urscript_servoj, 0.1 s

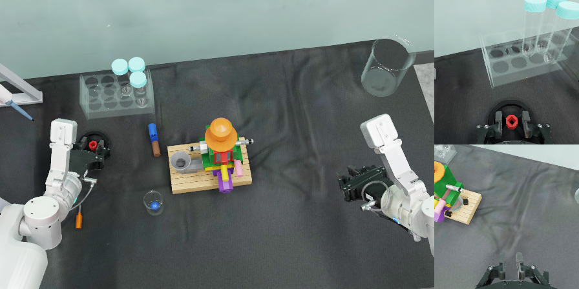R joints 40 74 -54 -125 94 37 -31, 444 -210 174, 66 26 -70, 37 -93 0, 16. L joints -28 40 43 -64 -50 12 -5, 631 287 21, 84 -24 -49, -28 -96 -1, 30. Camera 86 69 1083, 44 -5 -90, -11 -99 0
servoj([0.6912, 1.2976, -0.9484, -2.1851, 1.6361, 0.6454, -0.5379]) # right
rq_move(197) # right
servoj([-0.4919, 0.6897, 0.7420, -1.1192, -0.8811, 0.2112, -0.0790]) # left
rq_move(145) # left

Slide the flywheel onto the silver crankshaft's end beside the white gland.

rq_move(199) # right
servoj([-0.4921, 0.6897, 0.7420, -1.1187, -0.8811, 0.2112, -0.0803]) # left
rq_move(255) # left
